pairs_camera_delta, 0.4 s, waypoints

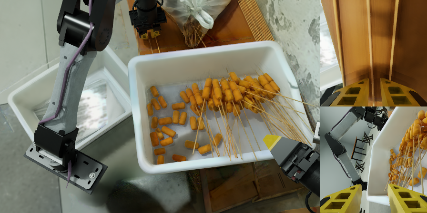R 227 73 638, -67 -57 47, 40 26 88, 33. L -35 -228 985, 2 44 90, 97 -22 8, 14. Camera 802, 0 -43 -90

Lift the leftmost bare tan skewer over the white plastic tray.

R: rotation rx=+0.1 ry=+0.0 rz=+0.0 grip=-1 | L: position x=-2 y=+5 z=+4 rotation rx=-0.6 ry=-0.2 rz=+0.1
